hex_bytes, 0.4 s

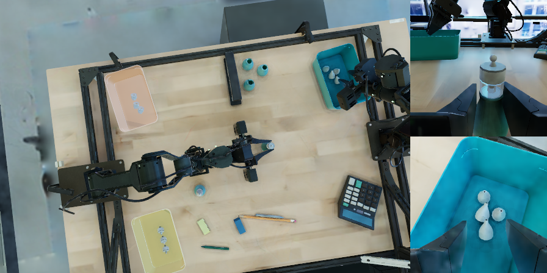R 440 934 242, -36 81 47, 79 0 62, 35. L 194 950 28, 97 11 21, 21 2 -98, 21. Camera 1009, 0 100 6, 100 0 0

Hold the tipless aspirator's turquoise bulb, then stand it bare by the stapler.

8697F173680DACC7F37E3800800800800800800ECF
